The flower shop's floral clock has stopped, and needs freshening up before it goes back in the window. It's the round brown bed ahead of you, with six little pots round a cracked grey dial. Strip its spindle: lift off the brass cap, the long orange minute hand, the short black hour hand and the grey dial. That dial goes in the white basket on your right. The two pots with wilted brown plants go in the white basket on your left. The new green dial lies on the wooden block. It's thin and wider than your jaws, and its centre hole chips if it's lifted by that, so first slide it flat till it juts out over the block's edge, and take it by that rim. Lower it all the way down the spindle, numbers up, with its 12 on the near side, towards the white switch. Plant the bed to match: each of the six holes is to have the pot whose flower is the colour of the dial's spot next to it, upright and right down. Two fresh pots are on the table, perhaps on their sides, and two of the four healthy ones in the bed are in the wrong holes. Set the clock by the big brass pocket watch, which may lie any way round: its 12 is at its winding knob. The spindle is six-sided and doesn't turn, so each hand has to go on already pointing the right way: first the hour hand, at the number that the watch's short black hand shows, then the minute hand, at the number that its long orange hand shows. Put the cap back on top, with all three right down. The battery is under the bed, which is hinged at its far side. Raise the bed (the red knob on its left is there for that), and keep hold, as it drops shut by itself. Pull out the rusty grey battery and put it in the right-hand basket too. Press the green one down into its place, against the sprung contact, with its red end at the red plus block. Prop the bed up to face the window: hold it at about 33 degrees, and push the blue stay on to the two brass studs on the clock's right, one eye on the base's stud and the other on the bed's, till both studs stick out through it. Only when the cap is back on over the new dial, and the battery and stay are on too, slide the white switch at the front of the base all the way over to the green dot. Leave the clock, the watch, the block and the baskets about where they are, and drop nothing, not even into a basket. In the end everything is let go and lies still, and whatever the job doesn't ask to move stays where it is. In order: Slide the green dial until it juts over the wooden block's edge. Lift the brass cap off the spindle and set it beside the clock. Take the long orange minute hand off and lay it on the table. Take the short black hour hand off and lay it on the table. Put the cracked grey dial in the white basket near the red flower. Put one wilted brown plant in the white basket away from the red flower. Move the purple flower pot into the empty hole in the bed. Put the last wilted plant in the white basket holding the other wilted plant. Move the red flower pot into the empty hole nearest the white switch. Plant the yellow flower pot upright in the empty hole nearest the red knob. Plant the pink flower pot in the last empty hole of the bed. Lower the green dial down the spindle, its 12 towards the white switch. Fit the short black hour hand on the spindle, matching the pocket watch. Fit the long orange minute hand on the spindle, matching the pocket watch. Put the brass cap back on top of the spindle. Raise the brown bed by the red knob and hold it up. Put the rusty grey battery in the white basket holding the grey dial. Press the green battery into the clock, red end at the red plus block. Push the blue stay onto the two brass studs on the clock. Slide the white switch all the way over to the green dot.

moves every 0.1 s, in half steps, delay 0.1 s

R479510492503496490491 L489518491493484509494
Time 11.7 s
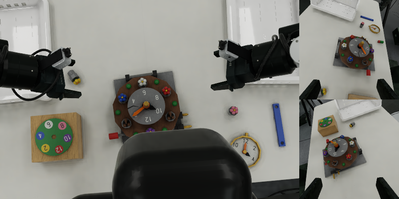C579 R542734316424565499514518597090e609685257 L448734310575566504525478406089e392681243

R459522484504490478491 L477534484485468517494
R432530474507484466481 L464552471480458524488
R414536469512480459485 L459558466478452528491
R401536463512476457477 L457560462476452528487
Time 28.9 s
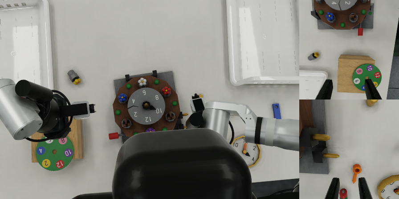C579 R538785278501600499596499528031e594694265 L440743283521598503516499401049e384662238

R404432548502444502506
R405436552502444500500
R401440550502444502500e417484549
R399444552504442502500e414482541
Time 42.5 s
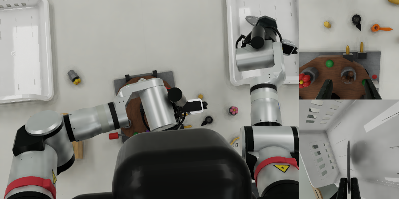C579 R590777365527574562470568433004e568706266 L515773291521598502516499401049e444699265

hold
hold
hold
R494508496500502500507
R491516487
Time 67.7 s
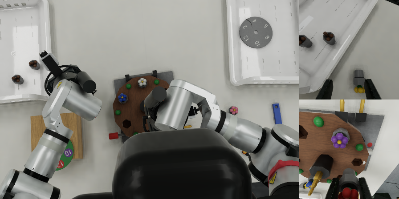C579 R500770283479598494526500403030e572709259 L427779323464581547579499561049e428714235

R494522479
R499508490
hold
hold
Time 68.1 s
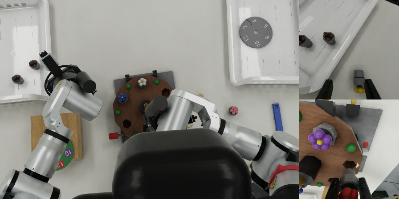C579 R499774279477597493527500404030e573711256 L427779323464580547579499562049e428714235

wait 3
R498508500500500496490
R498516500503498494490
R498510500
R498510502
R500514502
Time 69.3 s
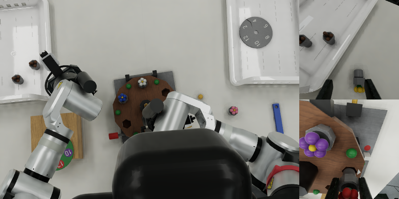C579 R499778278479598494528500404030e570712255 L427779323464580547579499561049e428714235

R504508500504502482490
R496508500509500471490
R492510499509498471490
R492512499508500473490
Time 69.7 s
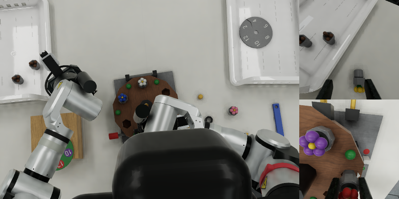C579 R499780278493600498527500404030e565712257 L427779323464580547579499561049e428714235

R494512499505500484490
R496510500
R500510502e500490518
R500508500e502488522
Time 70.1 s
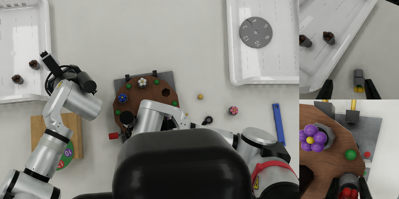C579 R498783278502600501527500404030e558712258 L427779323464580547579499561049e428714235

hold
hold
hold
hold
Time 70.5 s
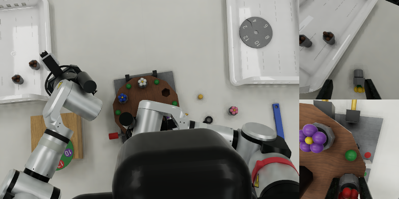C579 R498783278503600501528500404030e559710260 L427779323464580547579499561049e428714235

R500502500500500500514
R500502500500500500512
R500502500500500500509
hold
hold
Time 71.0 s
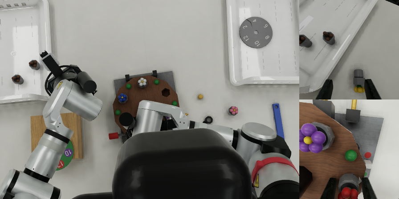C579 R498783278503600501528500404041e559710260 L427779323464580547579499561049e429714235

hold
R500472502 L516516501
R500444502 L534534505
R541444518500518502500 L542536508
R586460529500536502500 L536530507
R623488537500546500500e609484493 L520516506
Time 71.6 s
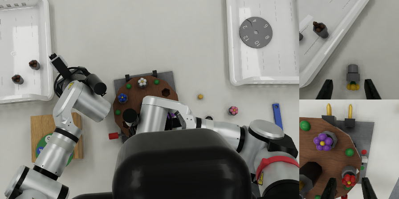C579 R503774280502600500519500402041e565709261 L433785323464581547579499562049e433715237

R631502535500550500500e612480484 L508504503
R641512540502550498507 L500498504e489494511
R637518536500550500507 Le487492513
R636524532500550500505 L494496505
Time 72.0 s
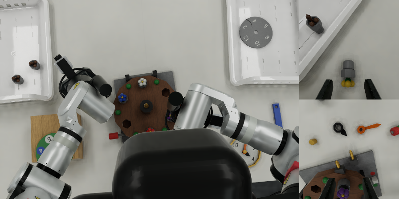C579 R529774287500600500483500401045e585705257 L435787323465581547579499562049e434715238

R634526534500550498500 L496496504
R632534531498548498500
R626540531500546500500
R599536521500536500500
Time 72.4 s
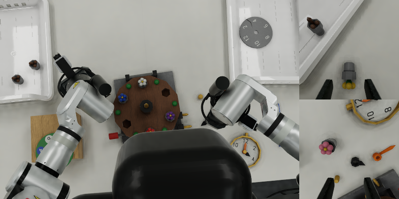C579 R555780295499600500450500414048e599701250 L435786324464581547579499561049e433714239

R575528514498526498500
R538514507498514500500
R514504503e497506492 Le491494507
Re495508492 Le493496507
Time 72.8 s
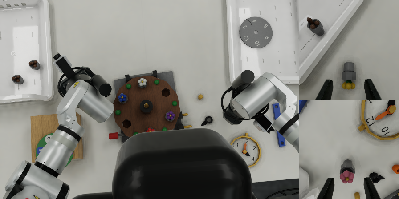C579 R567785298500600499437499423048e602700247 L435786324464581547579499562049e433714239

hold
hold
L502502498
L502502498
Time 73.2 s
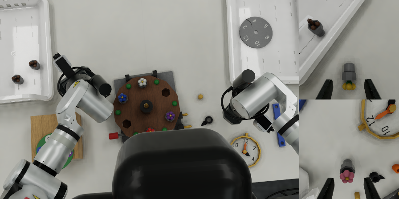C579 R567785298499600499437499423048e601701247 L434786324464580547579499561049e432714240

hold
hold
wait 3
L500520502500502500500
L500538502500506500500
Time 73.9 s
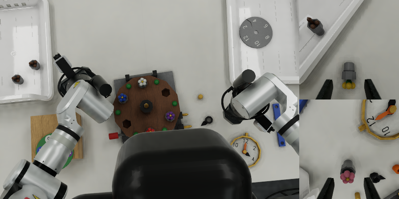C579 R567785298499600499437499423048e601701247 L435787324464580547579499561049e432714240

L500542502
L497540506
L499528508
L500516504
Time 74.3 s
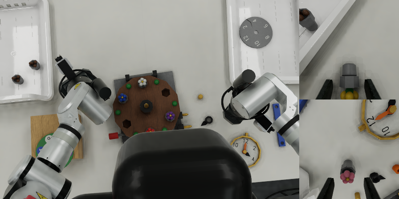C579 R567785298499600499437499423048e601701247 L434795325465581548580499560049e435713242

L504506504500500500460
L504502500500500502460
L504498500500500500465
L502500500500500500471e494496503
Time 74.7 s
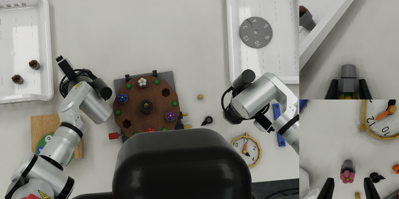C579 R567785298499600499437499423048e601701247 L434796325465580548580499560029e436713244

L500500500500500500471
L496498502500502502471
L500500500
hold
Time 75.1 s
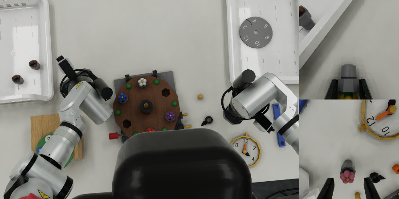C579 R567785298499600499437499423048e601701247 L434796325465580548581500559029e436713244

hold
hold
hold
hold
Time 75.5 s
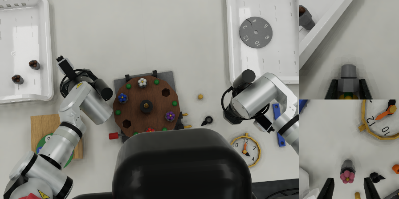C579 R567785298499600499437499423048e601701247 L434796325465580548581500559029e435713244

hold
L502472498500498496490
L506442497501494494490
L522424478500478472490
L539416461500464450490
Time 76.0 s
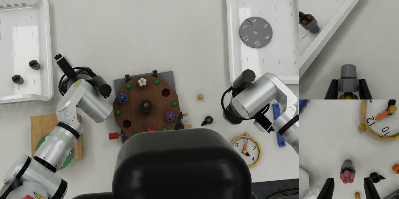C579 R567785298499600499437499423048e601701247 L436788324468582547577495563029e432713241

L542422455503458444490
L544432456503458444490
L546448454501458444490
L550458454501458444490
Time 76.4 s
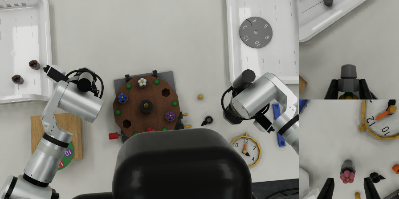C579 R567785298499600499437499423048e601701247 L446773316491591541547467582030e428715230

L548468452501458442490
L548472454501458442490
L546478454499456444490e510506431
L548482454499456442490e506502426
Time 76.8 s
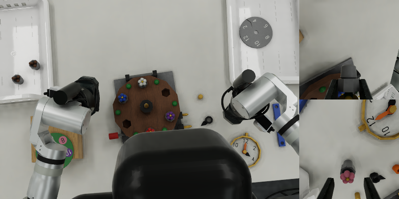C579 R567785298499600499437499423048e601701247 L457765307517588544502456590030e432718217

L544492452501460444490
L544498452501458444490
L546504450499456444490e530488410
L544510452499456442490e523480414
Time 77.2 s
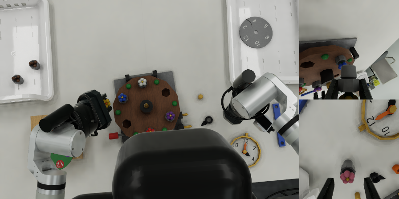C579 R567785298499600499437499423048e601701247 L467762298537576554456464582030e438718201

L545528448499460444490
L545542448497458444490
L540544453496464451490e508478451
L533542461495472461490e478484470
